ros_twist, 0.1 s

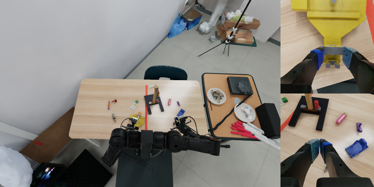R 231 -229 173, 80 37 -47, 42 -91 1, 0. L 173 95 62, 46 -14 -87, -30 -95 0, 26. Camera -160 24 1328, 46 2 -89, 4 -100 0

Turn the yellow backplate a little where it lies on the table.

right_twist: {linear: {x: 0.000, y: 0.000, z: 0.000}, angular: {x: 0.00, y: 0.00, z: 0.00}}
right_gripper: {position: 0.000}
left_twist: {linear: {x: -0.025, y: 0.010, z: -0.015}, angular: {x: 0.03, y: 0.04, z: -0.64}}
left_gripper: {position: 0.000}
